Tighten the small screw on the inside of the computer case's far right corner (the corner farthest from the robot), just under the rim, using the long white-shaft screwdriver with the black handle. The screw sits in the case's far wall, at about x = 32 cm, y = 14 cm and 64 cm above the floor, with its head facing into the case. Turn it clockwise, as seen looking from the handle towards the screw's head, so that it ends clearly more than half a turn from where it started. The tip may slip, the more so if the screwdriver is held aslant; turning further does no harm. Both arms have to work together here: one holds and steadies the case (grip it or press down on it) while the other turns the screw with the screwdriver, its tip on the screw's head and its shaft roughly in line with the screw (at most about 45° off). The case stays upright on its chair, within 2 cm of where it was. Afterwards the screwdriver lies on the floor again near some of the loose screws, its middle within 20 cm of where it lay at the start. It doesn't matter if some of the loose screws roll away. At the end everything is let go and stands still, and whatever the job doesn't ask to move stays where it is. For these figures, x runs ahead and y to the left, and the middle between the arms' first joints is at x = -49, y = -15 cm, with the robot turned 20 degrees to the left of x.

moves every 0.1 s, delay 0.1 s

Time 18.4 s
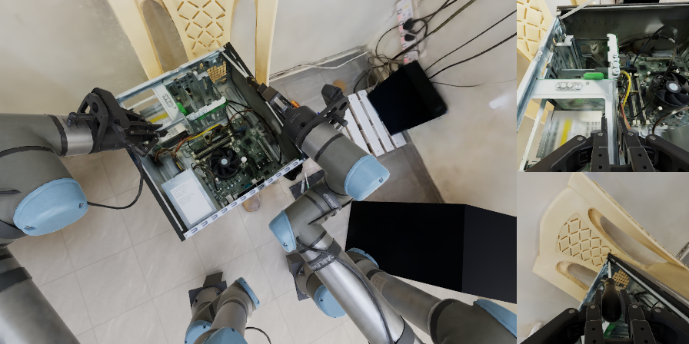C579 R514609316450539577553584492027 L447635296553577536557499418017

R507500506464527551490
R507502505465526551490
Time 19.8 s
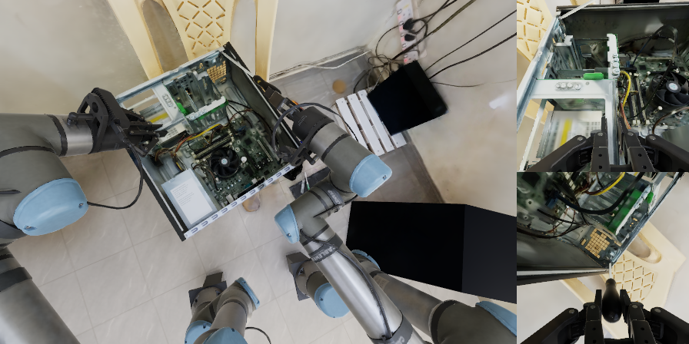C579 R518614317445539574440420498027 L447635296553577536557499418017

R495502496475519537490
R496501497483513524490
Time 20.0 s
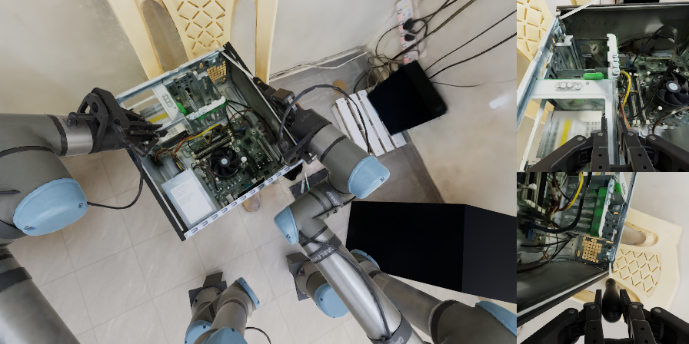C579 R517615316445538574465409521027 L447635296553577536557499418017

R498501498488508517490
R499501499495503507490
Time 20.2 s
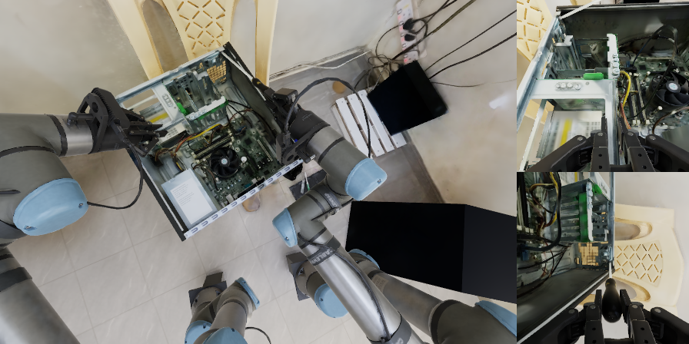C579 R517615316445538575481407533027 L447635296553577536557499418017

R500500500498501503490
hold
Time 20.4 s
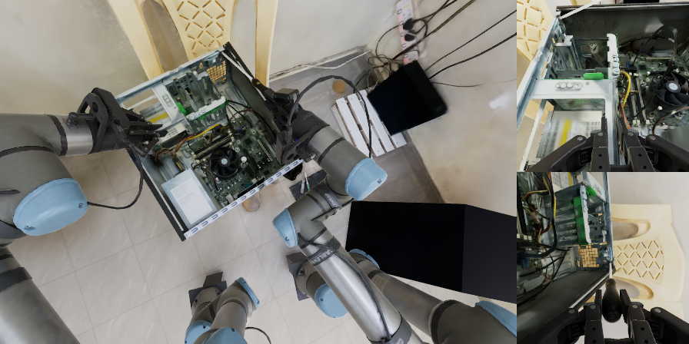C579 R516615316445538574486408536027 L447635296553577536557499418017

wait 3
R502499498
R503498496
R505497493
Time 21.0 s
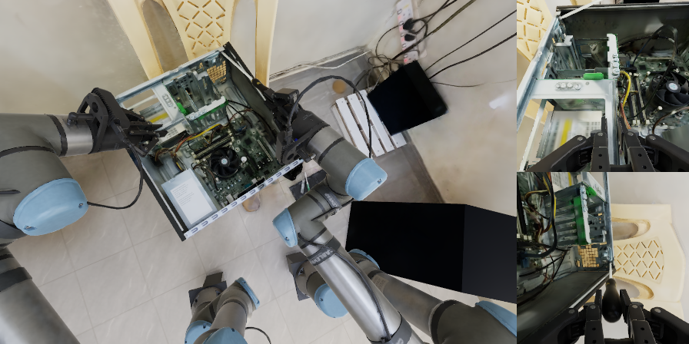C579 R517615315445538574486408536027 L447635296553577536557499418017

R506497492
R505498495505497493490
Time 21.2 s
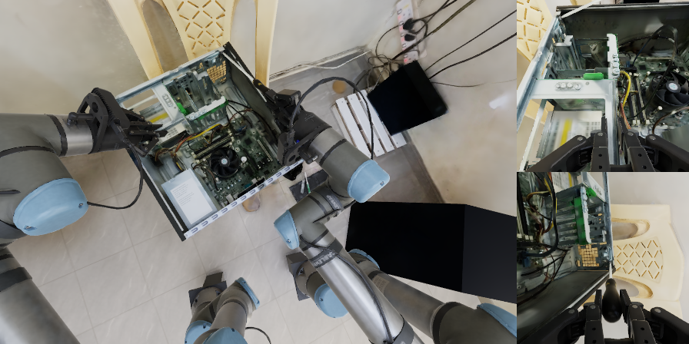C579 R518614314445538574486408536027 L447635296553577536557499418017

R504499499509493487490
R504498503520485471490
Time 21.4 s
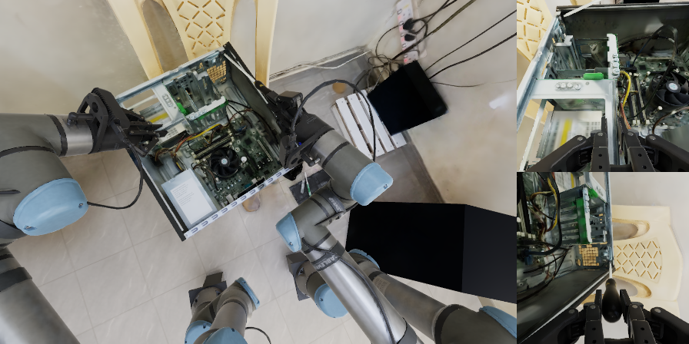C579 R518614313445538575481407533027 L447635296553577536557499418017

R505497505527480461490
R505495506533476452490
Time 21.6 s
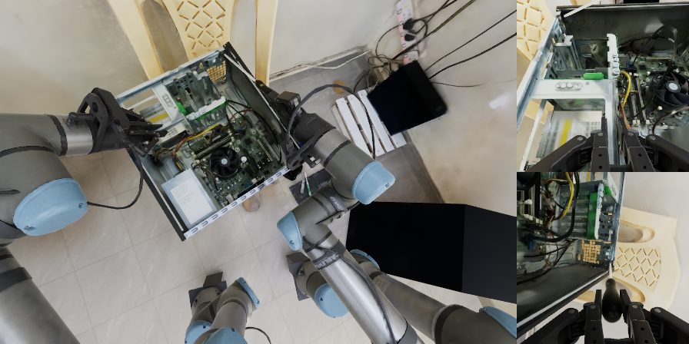C579 R519614314445538574462409518027 L447635296553577536557499418017

R504495506533475452490
R503494505534475451490
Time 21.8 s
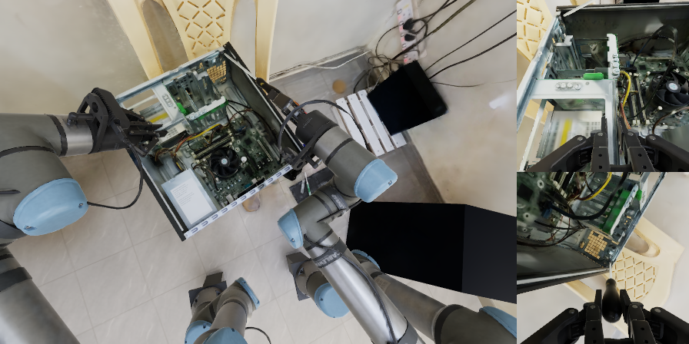C579 R520613315445539574435424493027 L447635296553577536557499418017

R501493504534475451490
R500492503534475451490
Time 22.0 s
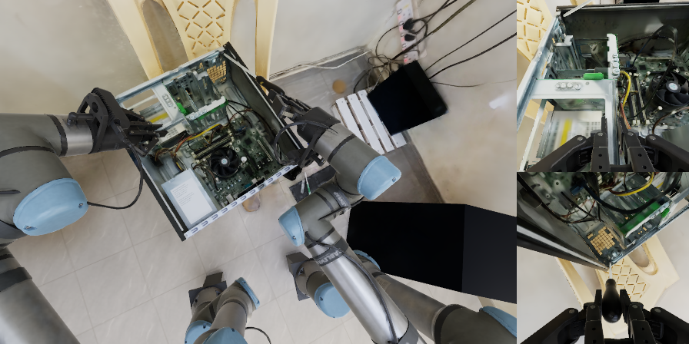C579 R521612316446540574419452467027 L447635296553577536557499418017

R498491503533475451490
R496493502534474451490
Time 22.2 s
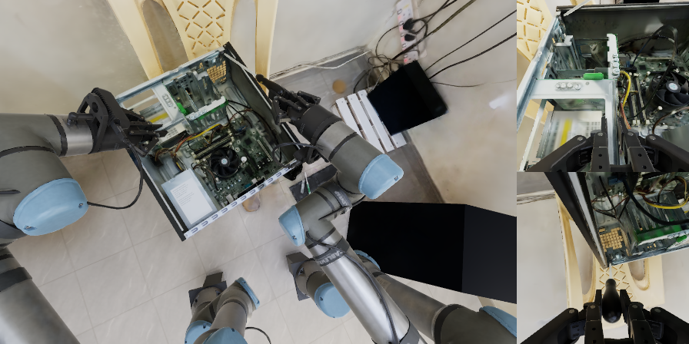C579 R521610317447541574416487447027 L447635296553577536557499418017

R495493501534475451490
R493494499534474451490
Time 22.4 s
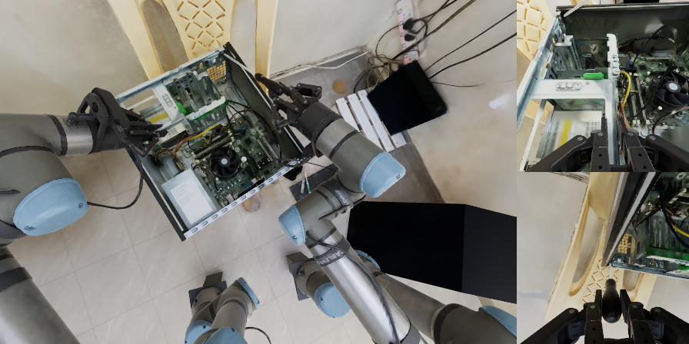C579 R520609317448542574428524435027 L447635296553577536557499418017

R492494498534475451490
R492495496533475452490
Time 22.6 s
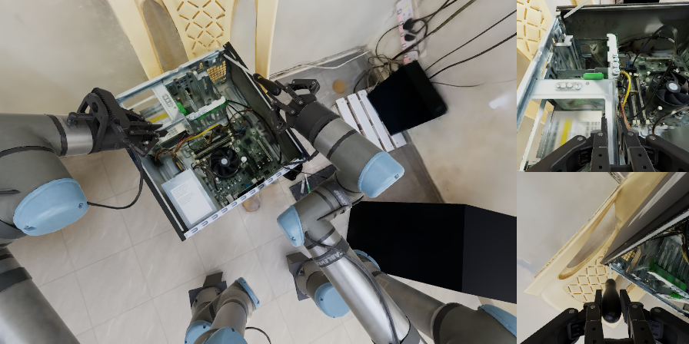C579 R519608317449542575451558435027 L447635296553577536557499418017

R492497496533476453490
R494498496525481464490
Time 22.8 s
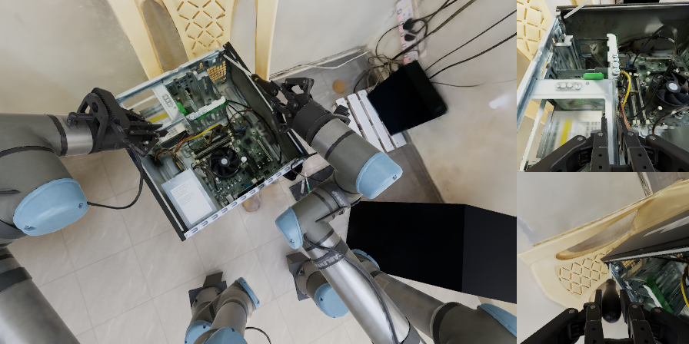C579 R518608317449541576482581444027 L447635296553577536557499418017

R496499497518486474490
R498500497508494488490
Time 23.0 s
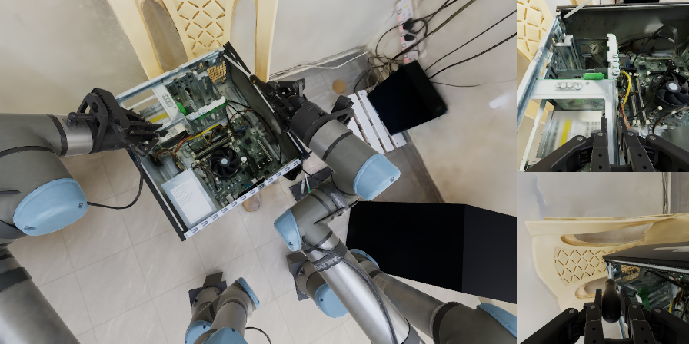C579 R517607316450541576508590457027 L447635296553577536557499418017

R499500498503498495490
hold
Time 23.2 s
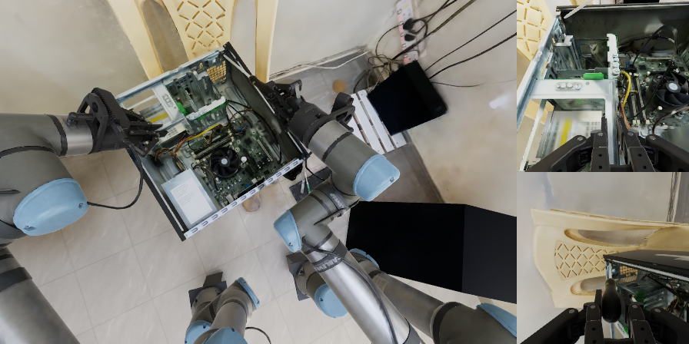C579 R516607316450541576516591462027 L447635296553577536557499418017

hold
hold
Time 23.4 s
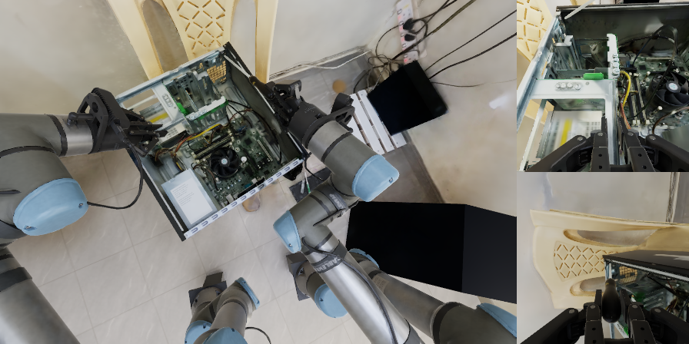C579 R516607316450541577516591462027 L447635296553577536557499418017

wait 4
R498499504
R497498508
R497499508
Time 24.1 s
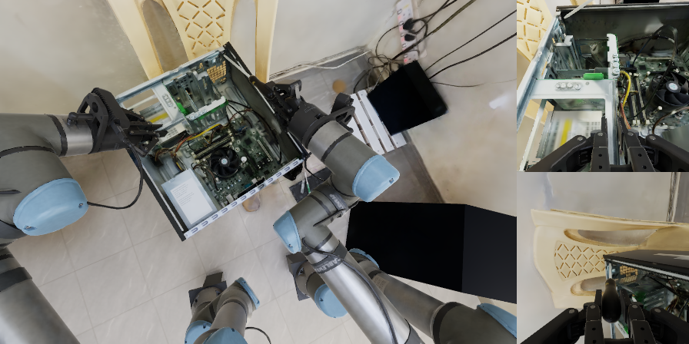C579 R516607316450541577515591462027 L447635296553577536557499418017

R499502506
R499503504
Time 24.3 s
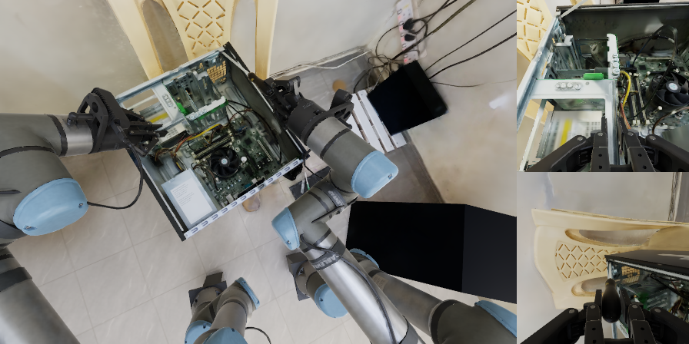C579 R515607317450541577515591462027 L447635296553577536557499418017

R498503505
R498501503
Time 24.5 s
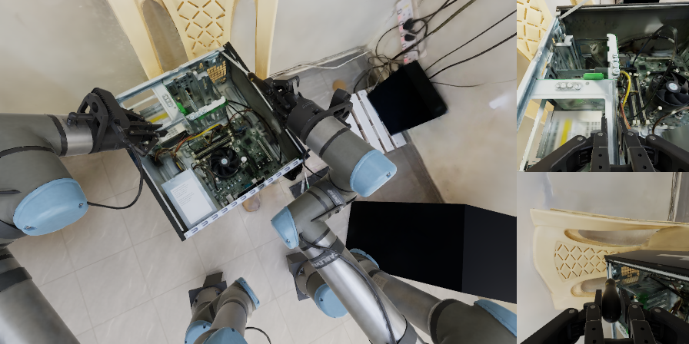C579 R515607318450541576515591462027 L447635296553577536557499418017

R499501502
hold
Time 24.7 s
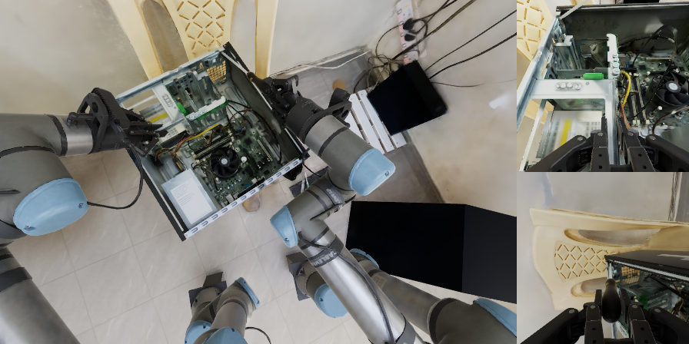C579 R515607318450541577515591462027 L447635296553577536557499418017

hold
R501501502497502505490
R502501502493505511490
R504501503482513526490
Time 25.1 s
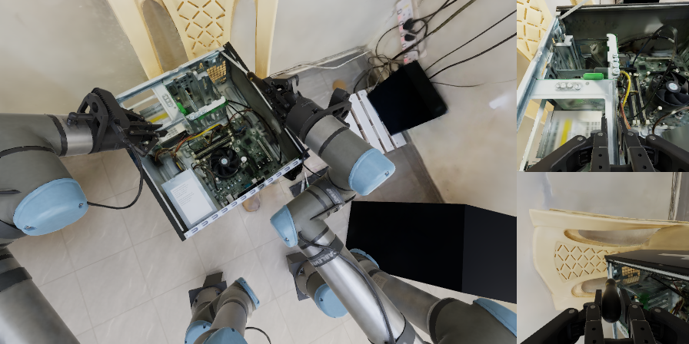C579 R515607319450540576512591460027 L447635296553577536557499418017

R506502504475519536490
R507504504468524546490
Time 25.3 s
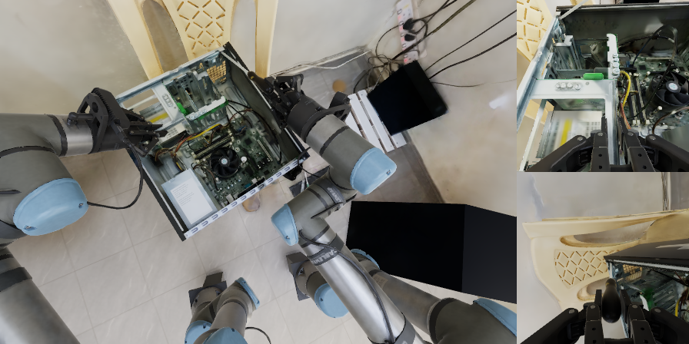C579 R516607319449541576493586449027 L447635296553577536557499418017

R508506504467525548490
R507508502465525550490
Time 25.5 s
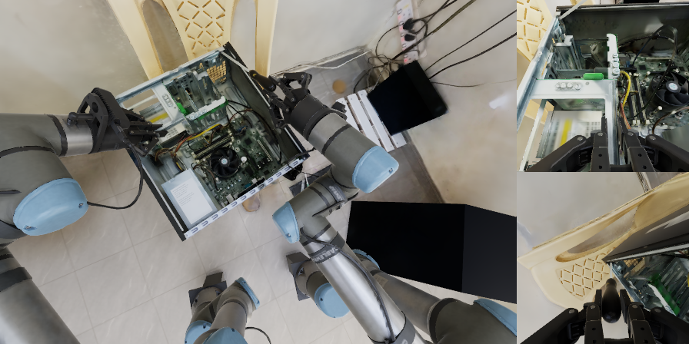C579 R517608320449541576462568437027 L447635296553577536557499418017

R506509501465525550490
R504510499465526550490
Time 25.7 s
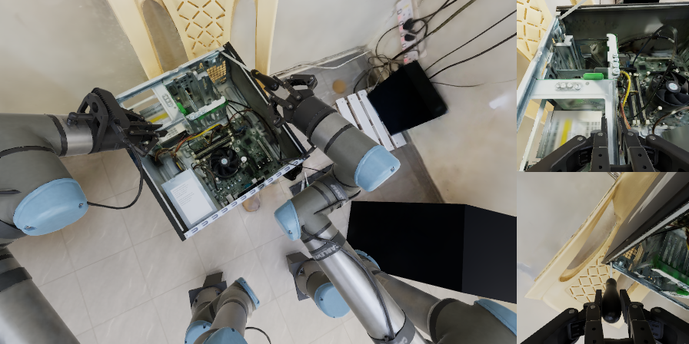C579 R518609320448541575435537434027 L447635296553577536557499418017

R503511499465526550490
R502512497465526550490
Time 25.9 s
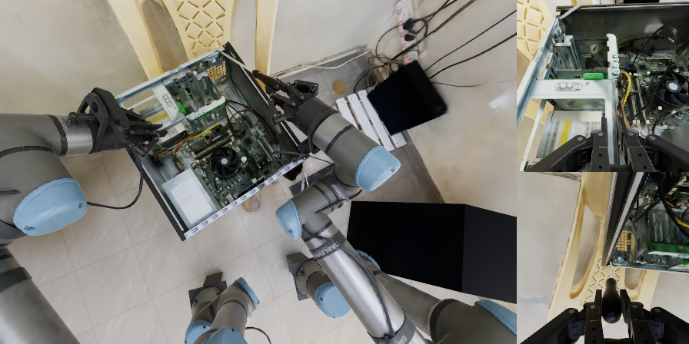C579 R519610320447541574418499442027 L447635296553577536557499418017

R500511496465525550490
R498510495465525550490
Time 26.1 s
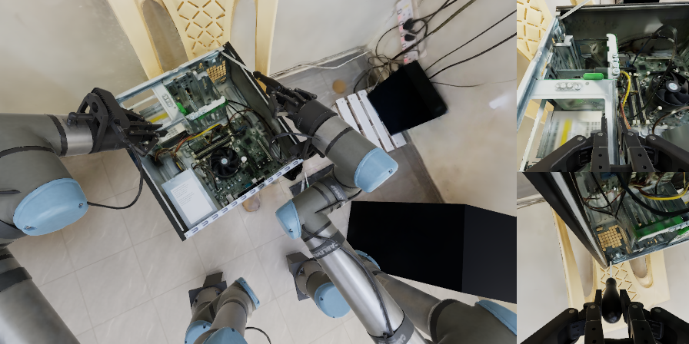C579 R519612319446540574417462460027 L447635296553577536557499418017

R496509494465526550490
R494507493465526551490
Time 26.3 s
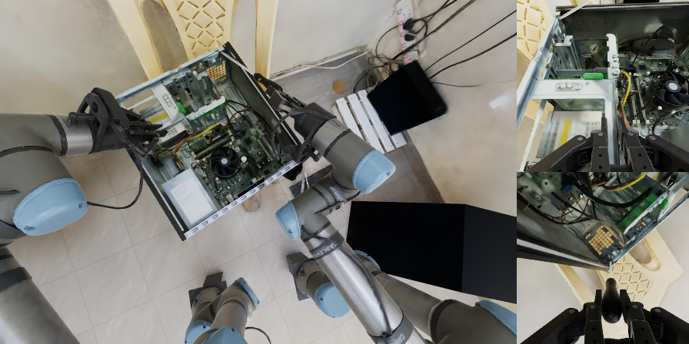C579 R519613318445540574429431485027 L447635296553577536557499418017

R493506493465526550490
R493503494465525550490
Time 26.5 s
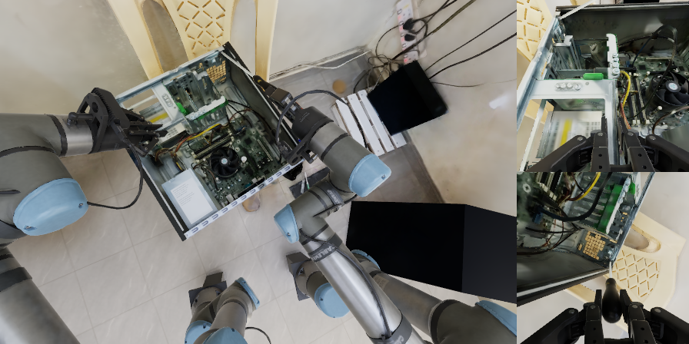C579 R518614317445539574455412513027 L447635296553577536557499418017

R492501494466525550490
R492500495467525548490
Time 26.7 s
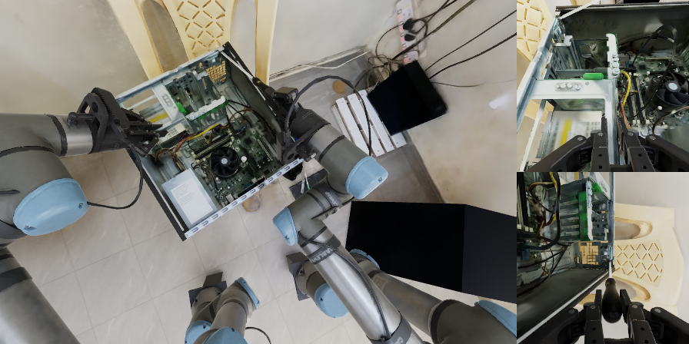C579 R517615316445538575488408537027 L447635296553577536557499418017

R492498496469524546490
R495498498477517533490
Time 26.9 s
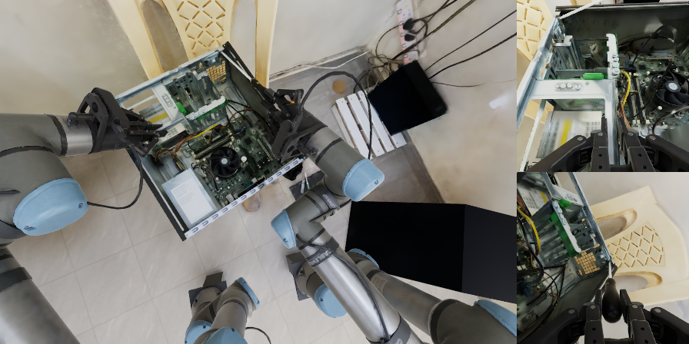C579 R515615315446537576522419555027 L447635296553577536557499418017

R496498499484511523490
R498499499493505510490
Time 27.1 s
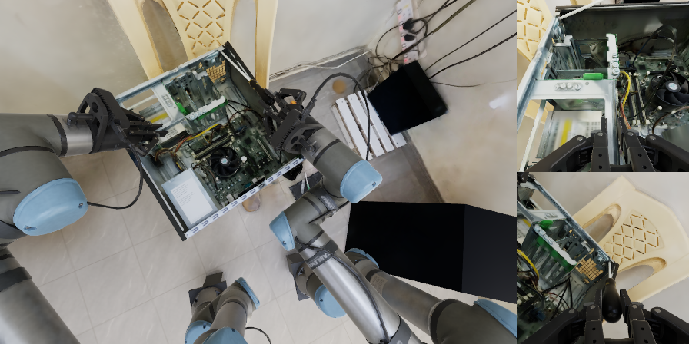C579 R514614315446536576544435562027 L447635296553577536557499418017

R498500499497502504490
hold
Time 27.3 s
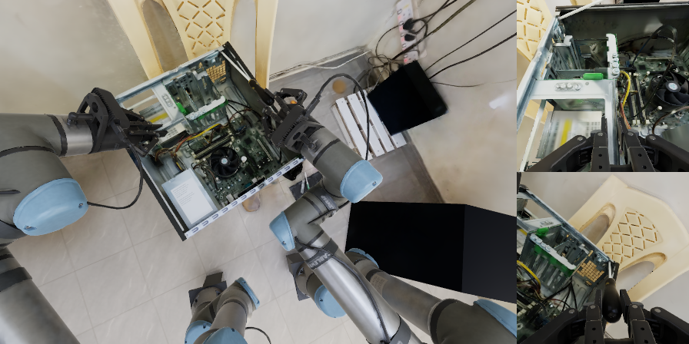C579 R514614315446536576549440563027 L447635296553577536557499418017

hold
hold
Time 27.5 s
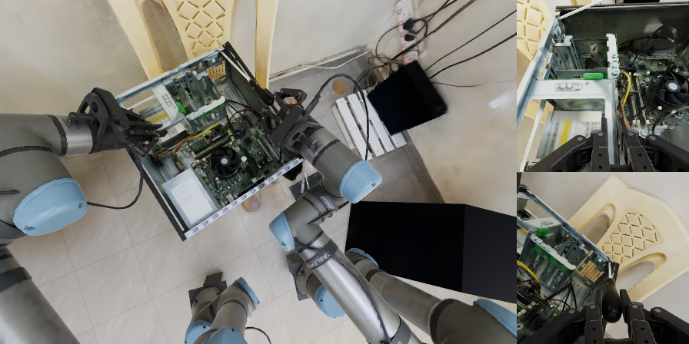C579 R514614315447536576549440563027 L447635296553577536557499418017

R501500498
R503499496
R507494490 L501499500501500500514
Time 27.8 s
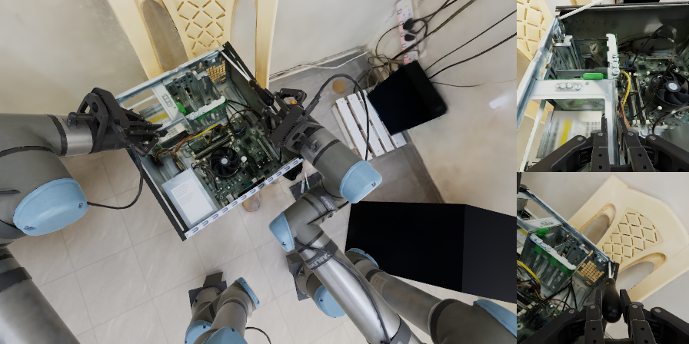C579 R514614315446536576549440563027 L447635296553577536557499418017

R510489486500500501490 L501499500501500500509
R514479481499501501490 L501499500501500500528
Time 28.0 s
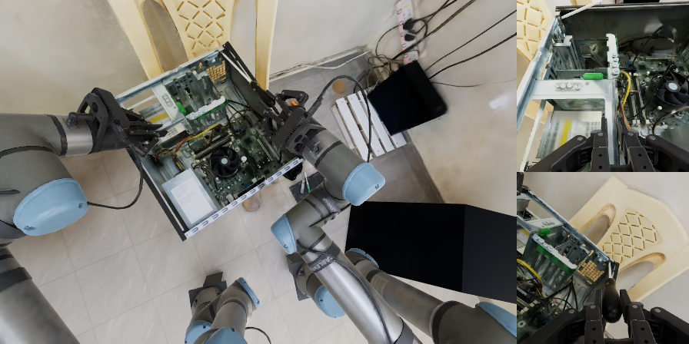C579 R515613313446536576549440563027 L447634296553576537557500418021

R515473479498501502490 L499503499499500500519
R525468481 L497500498499500500518
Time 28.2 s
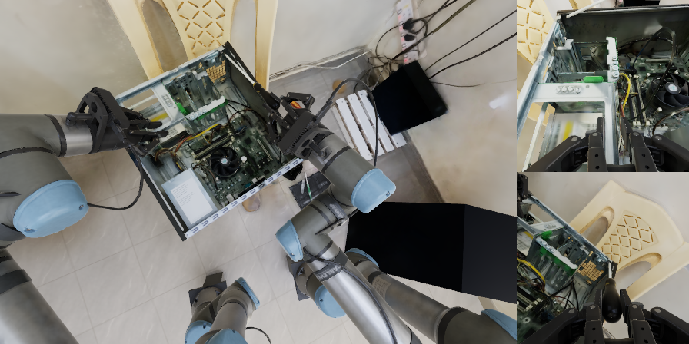C579 R518609310446537576550441563027 L447634296553576537557501418033

R532467484498500501490 L495496497
R550473491498498499490 L488486493
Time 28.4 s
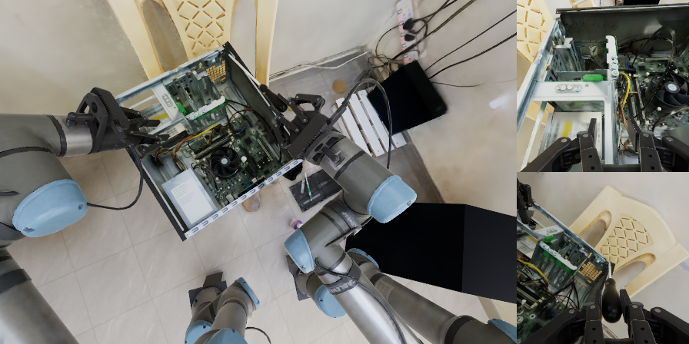C579 R522604306446537576550442564027 L447634296553576537557500418044

R559479495498497498490 L484480490
R571487501499496497490 L478471486
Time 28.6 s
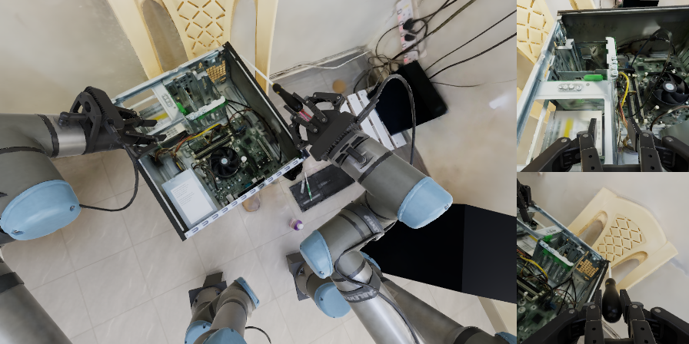C579 R531599304446539574549443566027 L445631295553576537557500418044

R573489502499496496490 L477468484
R576490504499496496490 L477469485
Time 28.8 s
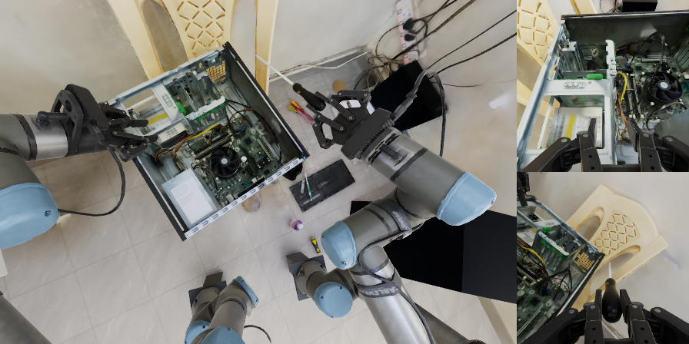C579 R543597304444540573546443567027 L442626292553576537557500418044

R576491504499495495490 L479473487
R573494506498496496490 L485481491
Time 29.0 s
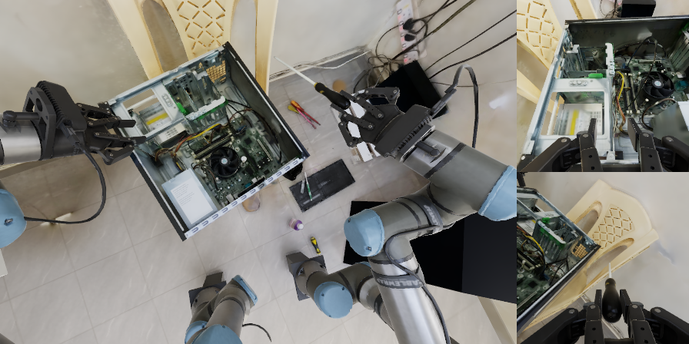C579 R557595305444542571543442569027 L438620289553576537557500418044

R570498507497496496490 L489487493
R557513515495498499490 L495496497
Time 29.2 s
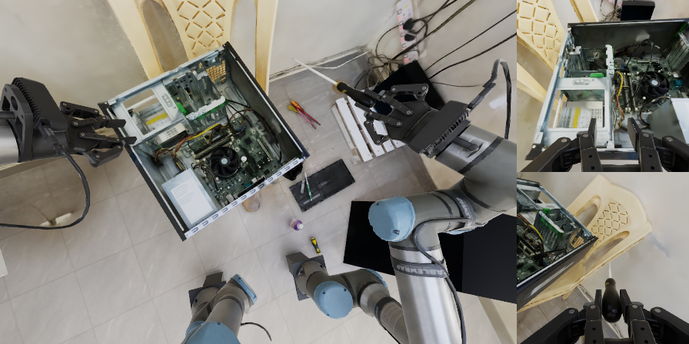C579 R570594306443545569539442571027 L435616288553576537557500418044

R547525521493498500490 L497499499
R529545531489500503490
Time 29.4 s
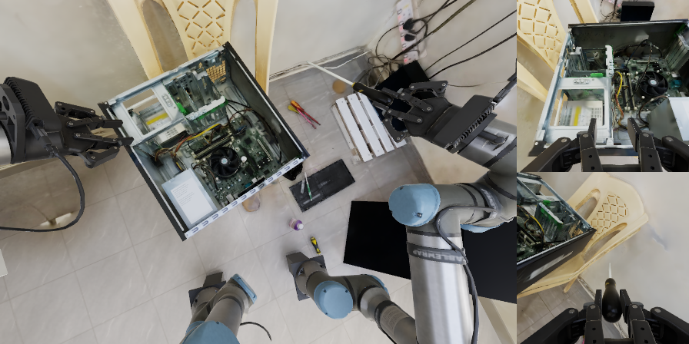C579 R580596309442548566538444574027 L434615287553576537557500418044

R521554536487501504490
R513563540485502506490
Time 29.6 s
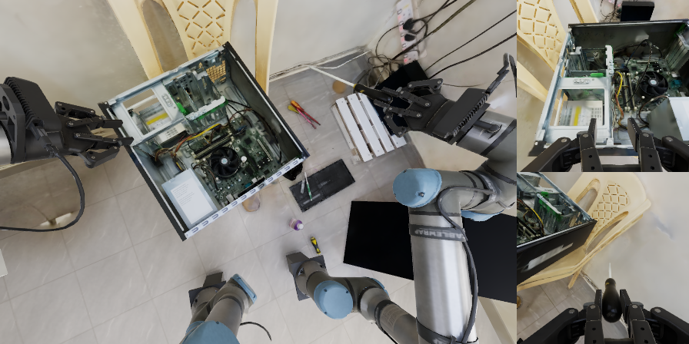C579 R585604314441551563538450577027 L434615287553576537557500418044

R513563541485502506490
R512564541485502506490
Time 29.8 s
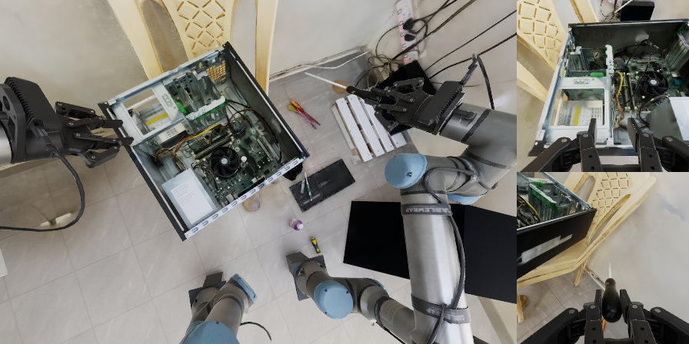C579 R587616322440555558541459581027 L434615287553576537557500418044

R512565541485502506490
R511565539486502506490
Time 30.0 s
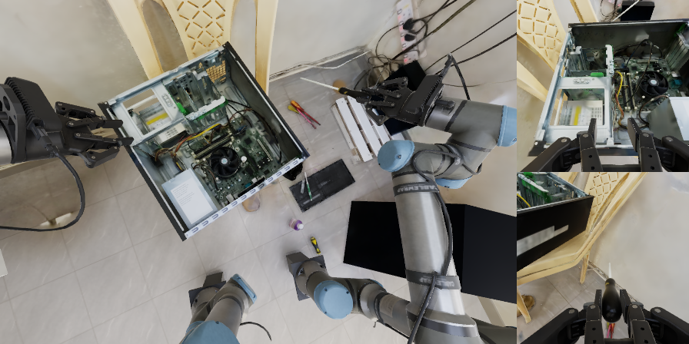C579 R589628329439558554543468584027 L434616287553576537557500418044

R511566539486502505490
R509568533488502504490
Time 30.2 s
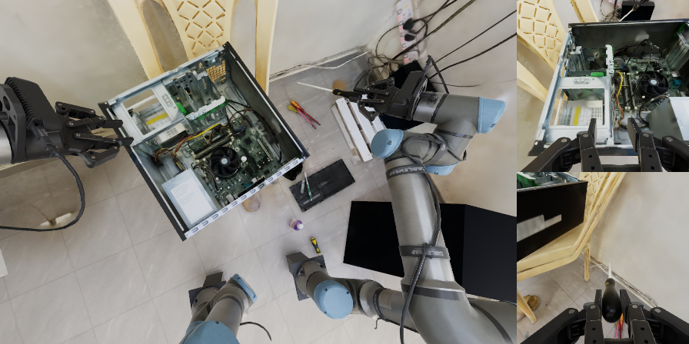C579 R591639336437560549545477586027 L434616287553576537557500418044

R507569528490502503490
R504573520493502501490
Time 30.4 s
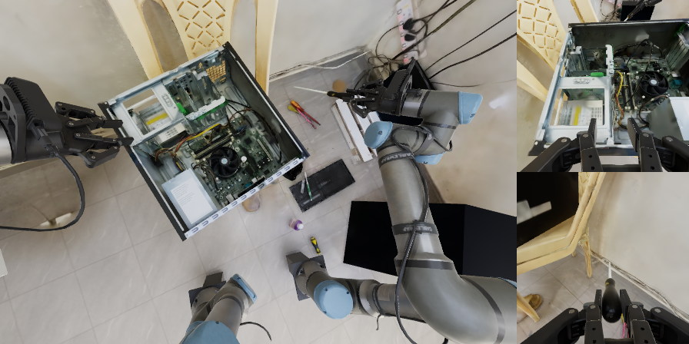C579 R592652342436562545547485587027 L434616287553576537557500418044

R503575516495501500490
R502577513496501499490
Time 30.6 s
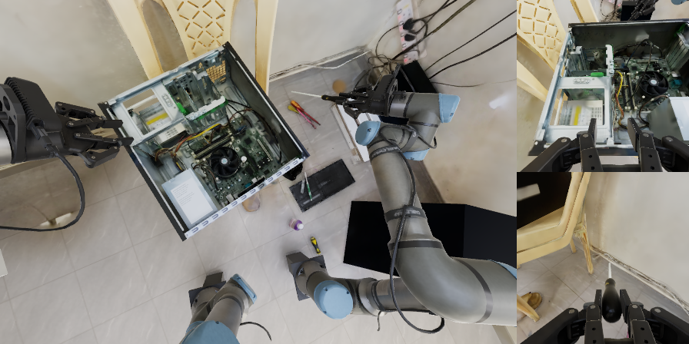C579 R593664346436564543548489587027 L434616287553576537557500418044

R501578512496501500490
R501577512496501499490
